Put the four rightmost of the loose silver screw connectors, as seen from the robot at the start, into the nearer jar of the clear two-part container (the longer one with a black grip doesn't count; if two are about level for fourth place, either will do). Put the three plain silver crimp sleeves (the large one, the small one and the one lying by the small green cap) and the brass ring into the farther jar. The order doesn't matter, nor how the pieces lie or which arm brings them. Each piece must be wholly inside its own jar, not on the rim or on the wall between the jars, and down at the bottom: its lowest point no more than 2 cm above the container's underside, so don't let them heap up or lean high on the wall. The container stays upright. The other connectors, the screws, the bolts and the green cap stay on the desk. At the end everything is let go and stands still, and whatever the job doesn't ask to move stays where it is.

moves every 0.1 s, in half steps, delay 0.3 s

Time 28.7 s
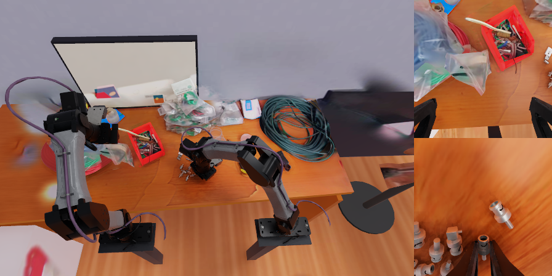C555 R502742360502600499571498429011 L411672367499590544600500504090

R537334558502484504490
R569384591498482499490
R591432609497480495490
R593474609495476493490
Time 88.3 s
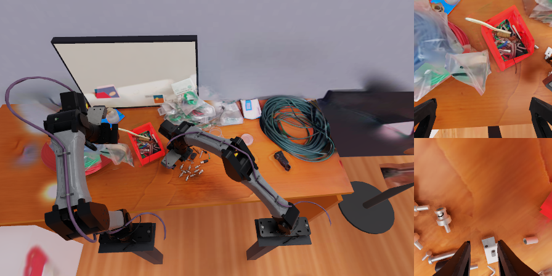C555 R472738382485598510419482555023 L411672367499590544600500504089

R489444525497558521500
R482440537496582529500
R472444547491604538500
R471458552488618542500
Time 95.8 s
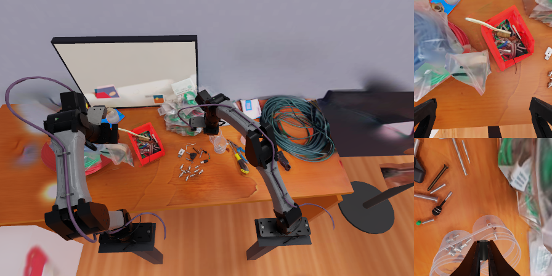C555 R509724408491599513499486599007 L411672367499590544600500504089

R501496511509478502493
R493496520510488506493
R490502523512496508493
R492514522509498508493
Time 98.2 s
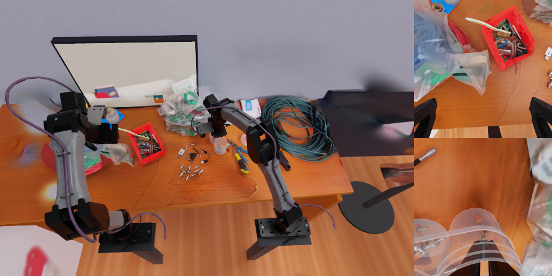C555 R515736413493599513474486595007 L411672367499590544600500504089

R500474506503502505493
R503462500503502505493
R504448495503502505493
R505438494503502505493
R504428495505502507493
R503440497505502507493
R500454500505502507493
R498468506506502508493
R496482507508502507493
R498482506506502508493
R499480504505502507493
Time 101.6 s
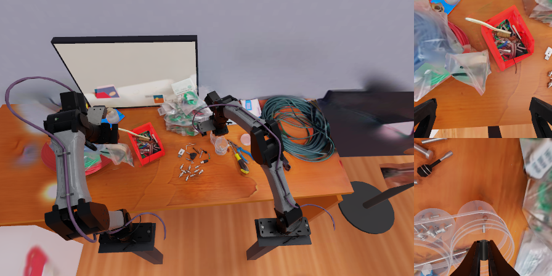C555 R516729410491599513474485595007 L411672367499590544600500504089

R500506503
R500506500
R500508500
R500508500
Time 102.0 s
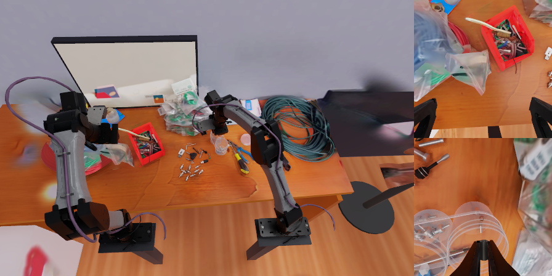C555 R515728411490598515474483595007 L411672367499590544600500504089

R501508498
R501506498
R501508498
R501508498
R501506498
R501506498
R503514500
R503520500
R504526498
R505532497
R507534495
R505532497
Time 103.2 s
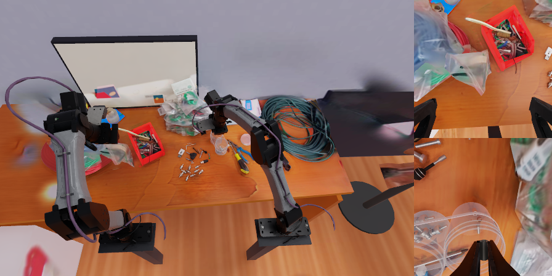C555 R515728412489598516474481595007 L411672367499590544600500504089

R505528497
R507526495
R508524494
R508522494
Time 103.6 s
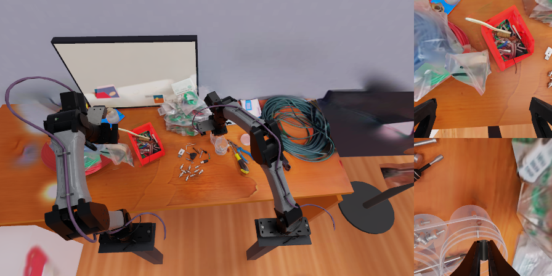C555 R515730412489598516474481595007 L411672367499590544600500504089

R508520494
R507518492
R509518492
R508516494
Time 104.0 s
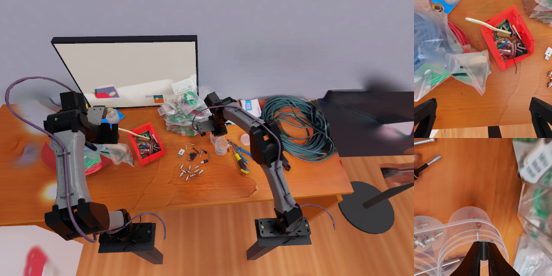C555 R515731412489598516474481595007 L411672367499590544600500504089

R507512495
R503504500
hold
hold
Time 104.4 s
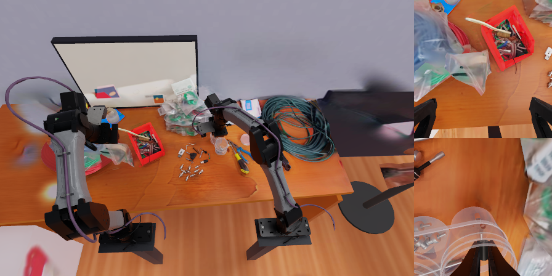C555 R516733411490598515474483595007 L411672367499590544600500504089

hold
R500498500500500500514
R500498500500500500506
hold
hold
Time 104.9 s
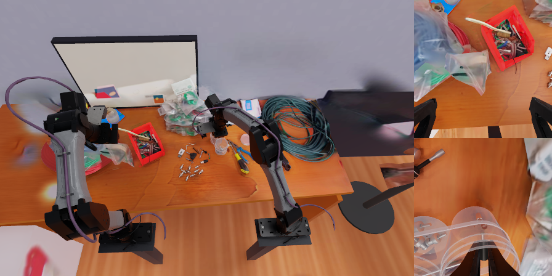C555 R516734411490598514474484595008 L411672367499590544600500504089

hold
hold
hold
R500470497
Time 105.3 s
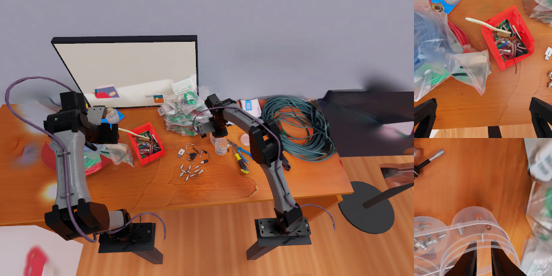C555 R516734411490598514474484595013 L411672367499590544600500504089

R502440494
R512398492
R523366488
R558364481504500498537
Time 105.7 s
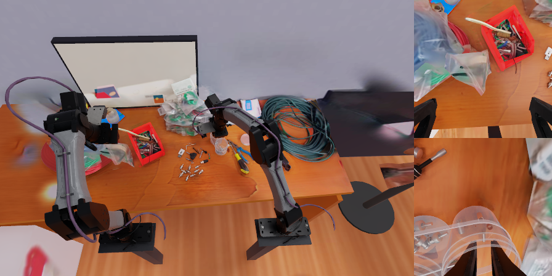C555 R516732411491599513474485595013 L411672367499590544600500504089

R587366475504500498537
R599390474505498497520
R596422477
R569458478501496496500
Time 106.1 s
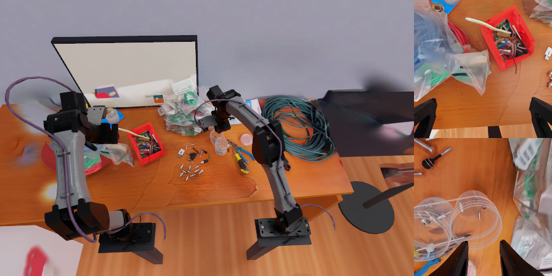C555 R520719411491599514475484595039 L411672367499590544600500504089

R545476481501494496500
R522480487501494498500
R511474491506496500500
R502470494507496501500
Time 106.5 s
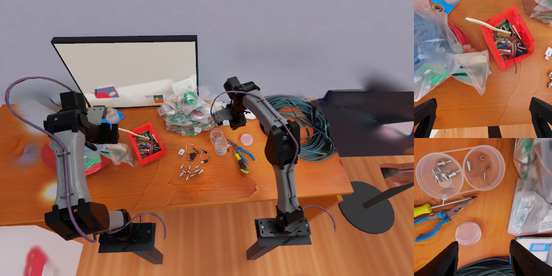C555 R535709409493599514476485596049 L411672367499590544600500504089

R499470492507498501500
R500470494507498501500
R501470493507498501500
R501472496506498502500
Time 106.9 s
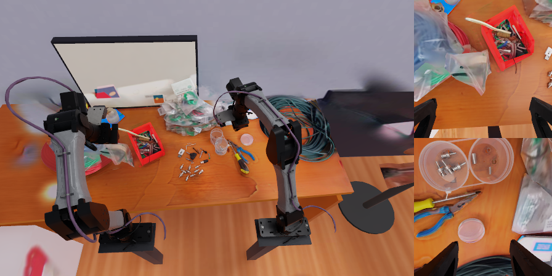C555 R536710409494599513475486596049 L411672367499590544600500504089

R501484498
R500496500
R500506500
R500506500
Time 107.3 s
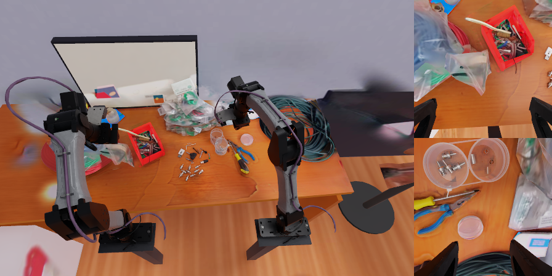C555 R537706408492598517475482595049 L411672367499590544600500504089

R500506500
R500506500
R500506500
R500506500
R500506500
R498506499
R498506499
R500506500
R500506500
R500506500
R500506500
R500504500
R500504500
R498504499
R500504500
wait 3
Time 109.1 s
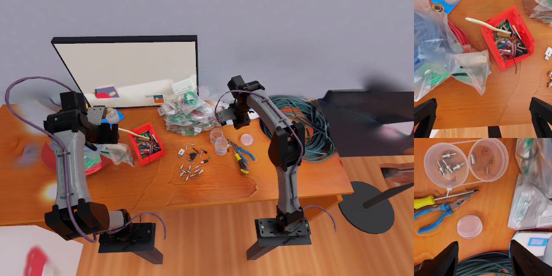C555 R537706408492598516474482595049 L411672367499590544600500504089

hold
hold
hold
hold
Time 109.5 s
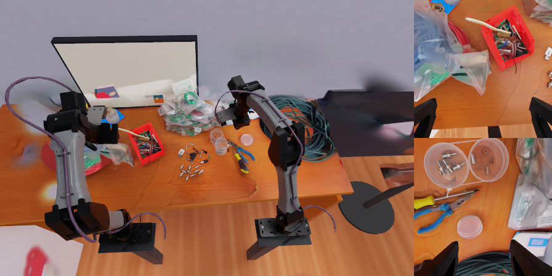C555 R537706408492598516474483595049 L411672367499590544600500504089

hold
hold
hold
hold
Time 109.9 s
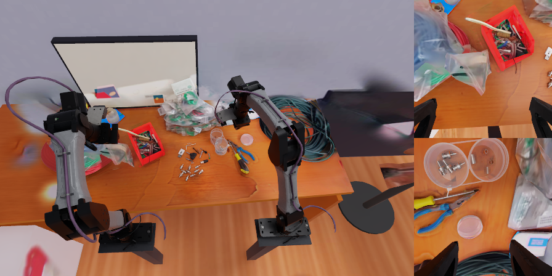C555 R537706408492598516474483595049 L411672367499590544600500504089

hold
hold
hold
hold
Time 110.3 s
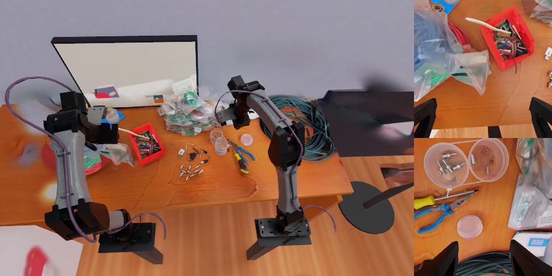C555 R537706408492598516474483595049 L411672367499590544600500504089

done
